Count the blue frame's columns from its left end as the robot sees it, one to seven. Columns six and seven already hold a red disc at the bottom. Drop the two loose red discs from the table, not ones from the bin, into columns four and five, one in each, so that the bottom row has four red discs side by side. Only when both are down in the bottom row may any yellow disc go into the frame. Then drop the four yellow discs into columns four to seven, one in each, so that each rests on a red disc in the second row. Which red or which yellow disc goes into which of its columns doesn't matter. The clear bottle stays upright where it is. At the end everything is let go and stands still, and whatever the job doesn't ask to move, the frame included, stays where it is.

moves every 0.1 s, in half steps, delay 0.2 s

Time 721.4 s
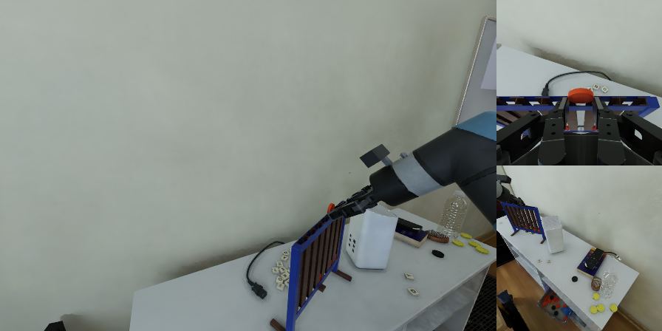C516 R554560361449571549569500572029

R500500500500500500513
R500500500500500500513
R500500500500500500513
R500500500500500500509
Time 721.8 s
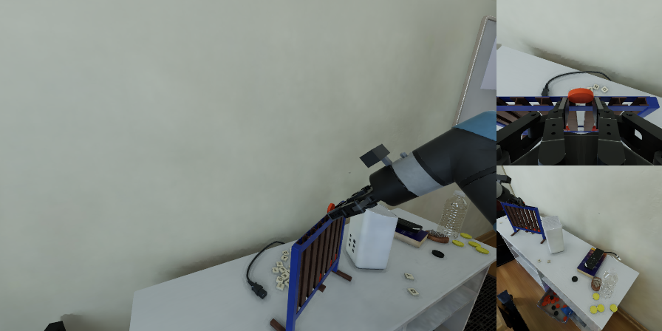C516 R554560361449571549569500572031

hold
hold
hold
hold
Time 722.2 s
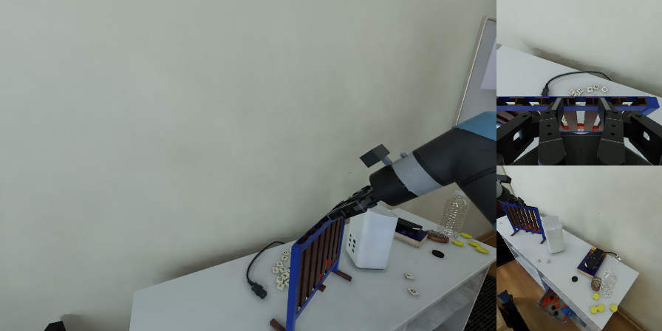C516 R554560361449571549569500572042

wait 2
R507496497
R513492494500498500500
R534486492502490490500
R554480489503482481500
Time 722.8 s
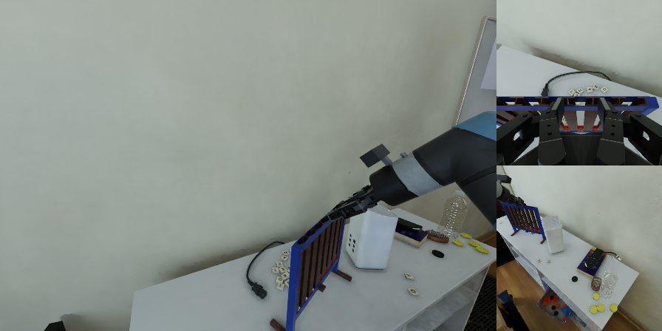C516 R554559361449571549569500572042

R587476494503470466500
R616474499502460455500
R647476507504452444500
R668478515502446436500
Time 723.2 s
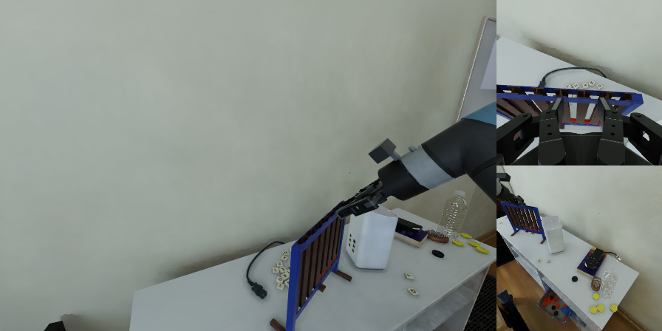C516 R560557361451574546564494577042

R689484526503444429500
R703488533503442422500
R713496542503444418500
R720500547502446416500
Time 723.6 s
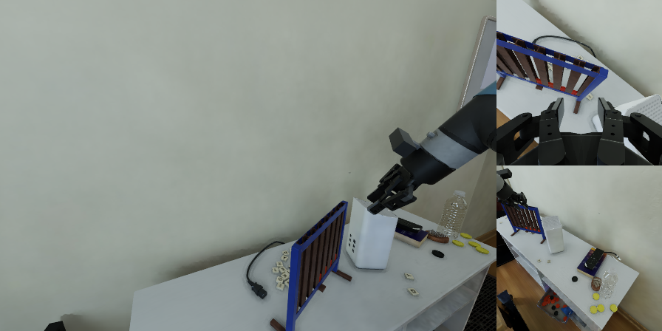C516 R579555364463585539543479588042

R724508552502448416500
R726514556500450415500
R725522560500452417500
R724528563500454417500
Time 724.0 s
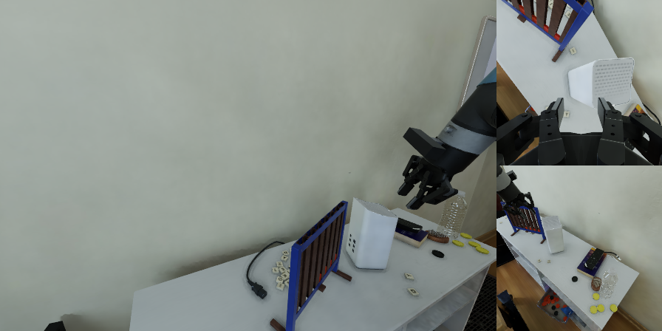C516 R605555369486593535512467594042

R723536566499458419500
R723542566500460421500
R722550566498462426500
R720556567497462429500
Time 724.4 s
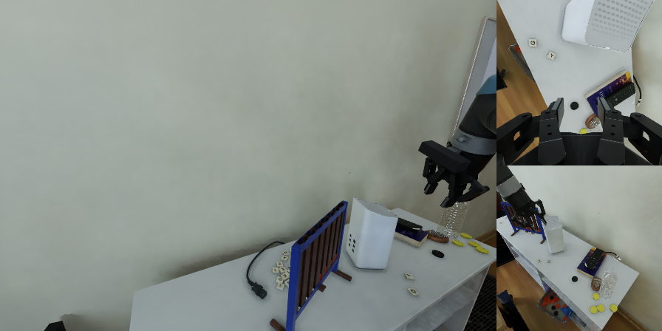C516 R632558377512593535482467593042

R714568565497464434500
R713576566496464436500
R707590564496466441500
R703600564495468443500
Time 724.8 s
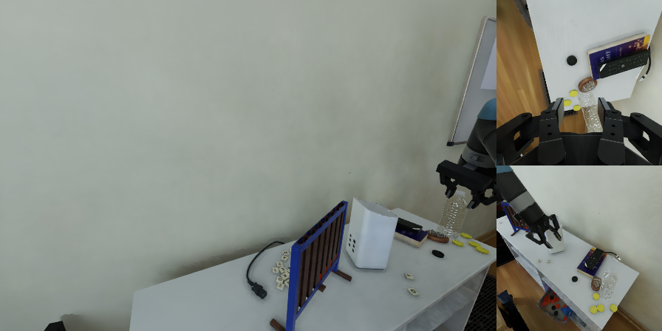C516 R659565386533586539459476588042

R695616561495470450500
R690630558493472455500
R671646551495476465500
R653656544495482474500
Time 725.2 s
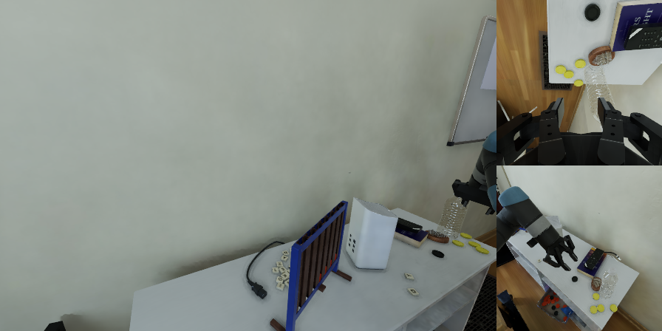C516 R683576394547577543443490581042

R622658534496488482500
R596654525498492490500
R566638517499496494500
R544624511
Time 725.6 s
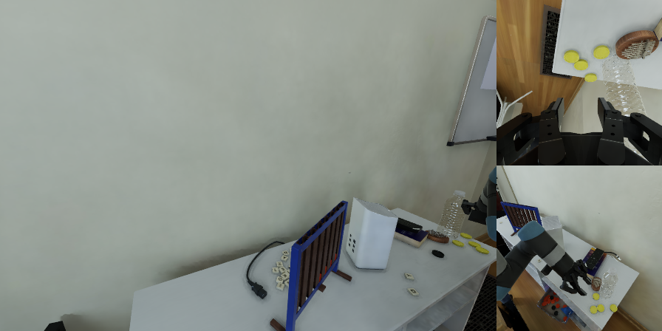C516 R702593400553572546436499576042

R527596506
R514574502
R506548499
R502530499
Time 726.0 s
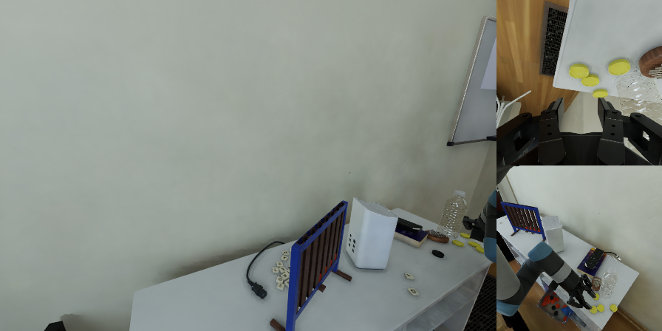C516 R709608402554571546435500576042

R500516500
R500510500
R499506498
hold
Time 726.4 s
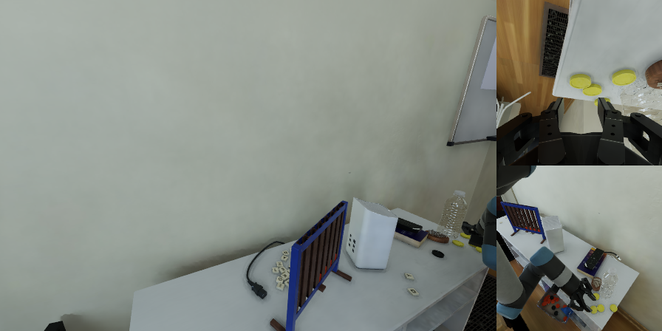C516 R710612402554570546435500576042

hold
hold
hold
hold
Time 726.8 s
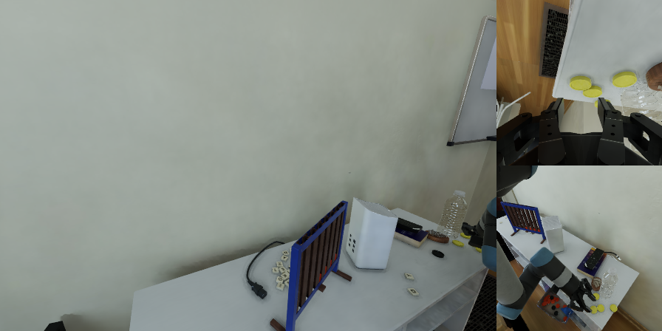C516 R710613402554570546434500576042

R503506503
R507514506
R511524510
R516532512
R517536514
R517536514
R514530511
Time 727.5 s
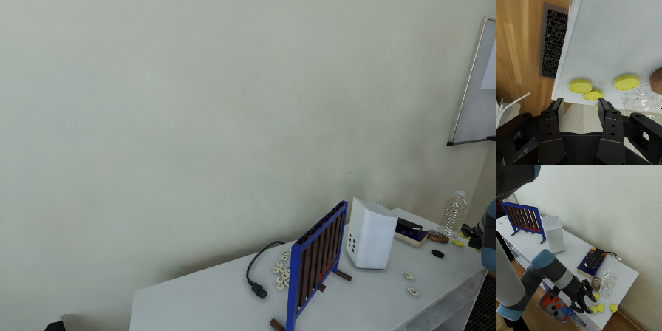C516 R711616403554571546434500576042

R510524509
R507516506
R504510505
R503504503
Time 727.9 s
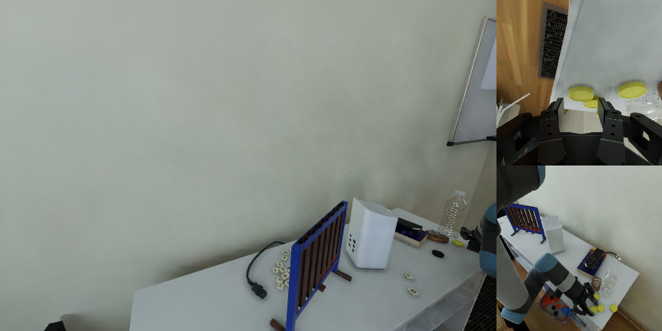C516 R712619404554571546434500576042

R503502503
hold
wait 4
R500500500498500501494
R499500498498500501494
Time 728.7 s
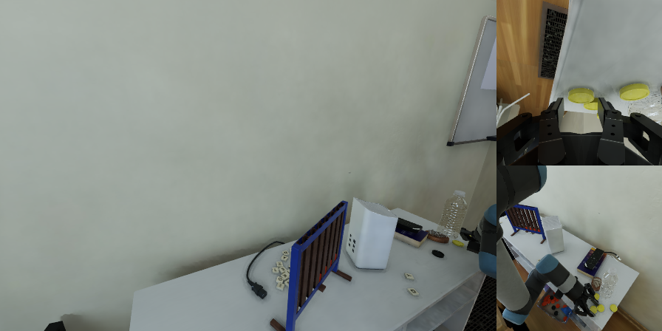C516 R713620405554570546434500576042

R499500498498500501494
hold
hold
hold
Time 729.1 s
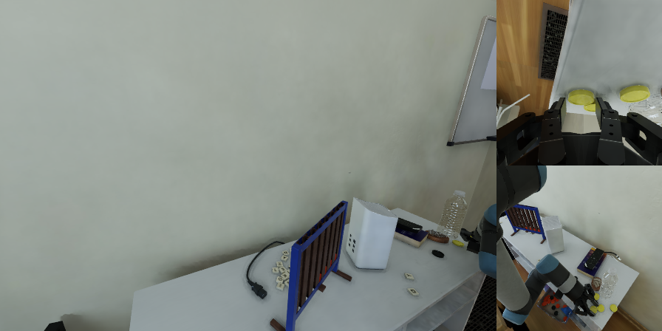C516 R713621405553571546434500575036

hold
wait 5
R499500503502500499465
R499500503502500499465
R499500503500500500465
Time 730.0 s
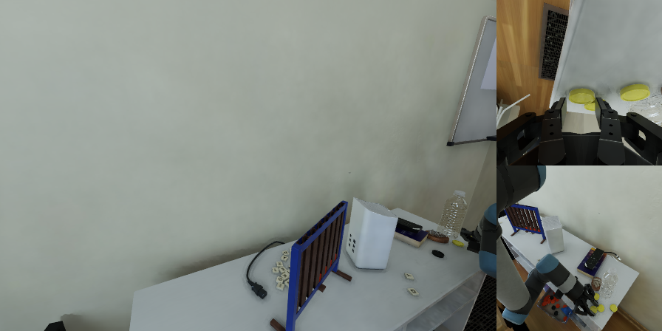C516 R713620404553571546435501576035

hold
R498502501500500500472
R500502500500500500472
R500502500501500502513
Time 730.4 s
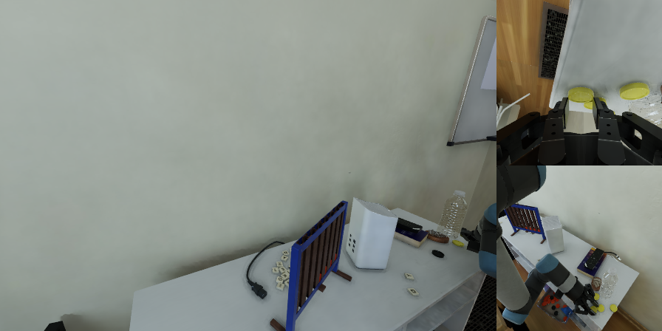C516 R713620405554571546435501576029

R500502500501500502513
R499500498501500502513
R498498496500500500513
R499502498500500500510
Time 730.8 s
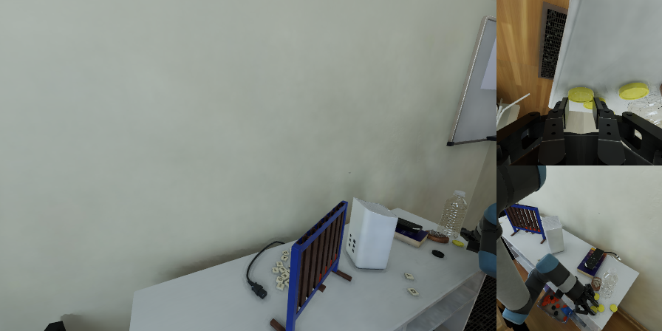C516 R713620405554571546434500576030

R502504499
R502504499
R502504499
hold
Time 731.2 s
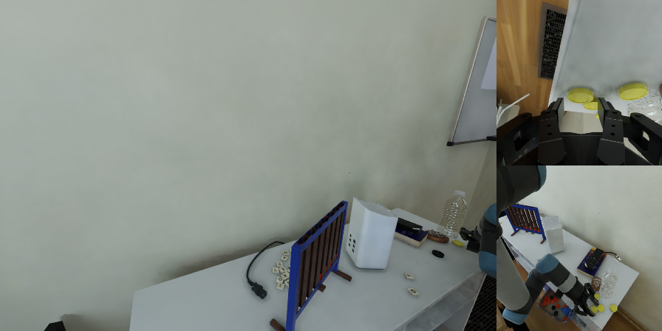C516 R713620405553571546434500575042

hold
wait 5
R502500499500500500494
R502500499500500500494
R502500499500500500494
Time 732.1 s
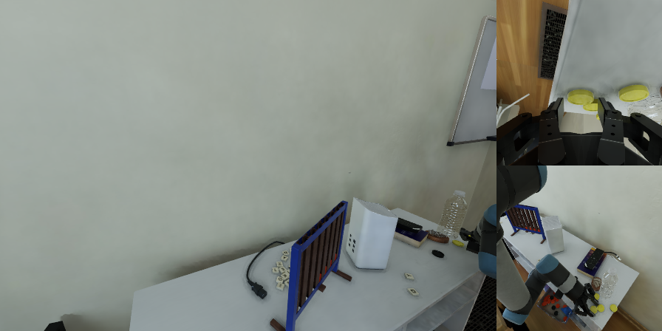C516 R713621405553571546434500576042

hold
hold
hold
hold
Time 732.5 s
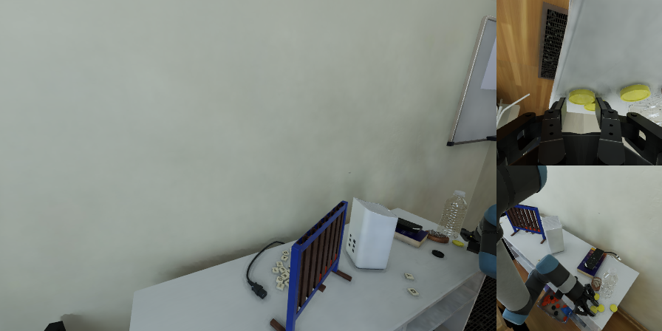C516 R713621405554571546435500576036

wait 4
R498500501500500500464
R500500500500500500464
R500500500500500500464
hold
R498500501500500500472
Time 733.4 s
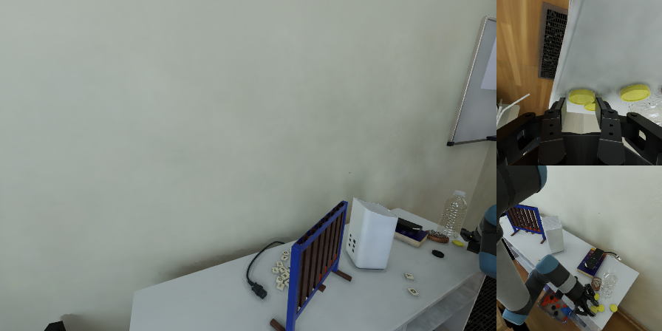C516 R713621405553571546434500576032

R498500501500500500472
R497488499500500500472
R496478495
R481448487
R465422480
R430394465500512511490
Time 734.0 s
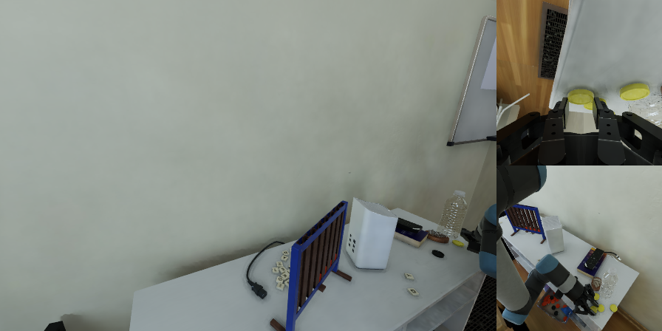C516 R713620404553571546434500576029

R399372455501522522490
R368364444500536535490
R344362438501544543490
R326368432503548551490
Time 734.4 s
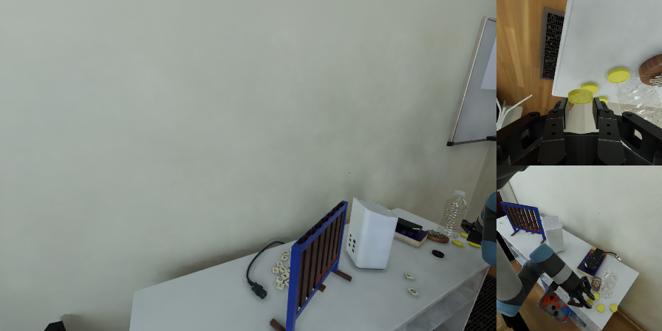C516 R706609401552573544438497578029

R314374431503552556490
R307384428504552559490
R301390426503552562490
R297398426503550562490
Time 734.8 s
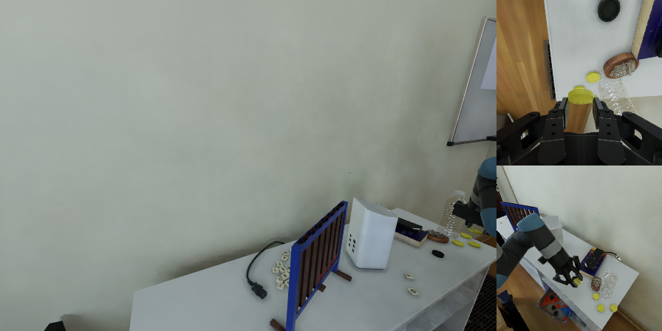C516 R687592394544582536455485588029

R292404425504550564490
R289408427505548566490
R286412426505546566490
R284418427506546567490
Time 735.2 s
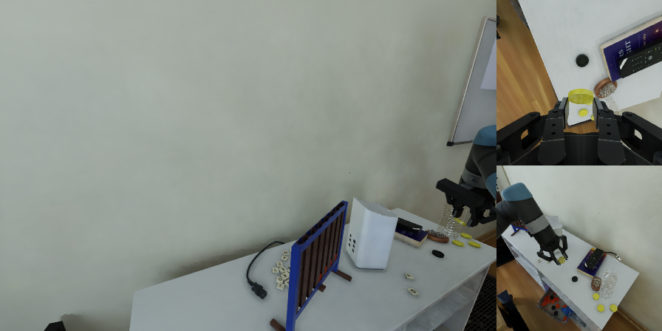C516 R663580386528591530480475595029

R282420426506544567490
R280426427506544569490
R278428427506542569490
R276434428506540569490
